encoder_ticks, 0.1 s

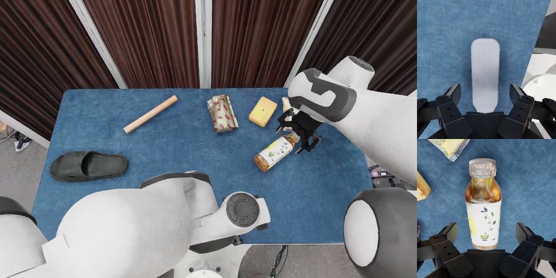R joints -4 26 -2 -113 19 121 -13, 540 -253 98, -25 28 -93, -76 -65 0, 82. L joints -18 15 -26 -151 25 163 -39, 271 -70 36, 0 0 -100, -96 -28 0, 70. Camera 199 -8 883, 39 3 -92, 6 -100 -1
2004,2344,2026,758,2261,3429,1895,82,1839,2222,1747,329,2333,3908,1601,70

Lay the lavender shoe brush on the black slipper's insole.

2004,2344,2026,758,2261,3429,1895,82,1839,2222,1747,328,2333,3908,1601,66
